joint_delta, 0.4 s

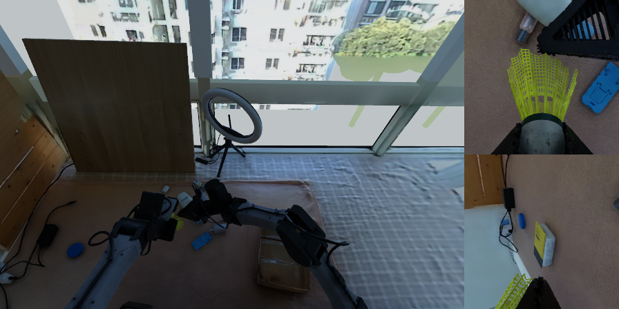R joints 48 138 101 8 -37 74, 343 229 105, 3 92 -40, -5 -40 -92, 2. L joints -10 65 49 -46 3 3, 272 256 149, 46 -13 -88, -25 -97 1, 25. Camera -89 73 902, 68 -4 -73, -3 -100 3

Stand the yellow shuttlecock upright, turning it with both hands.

R503491507512487503501 L500500500502497500496
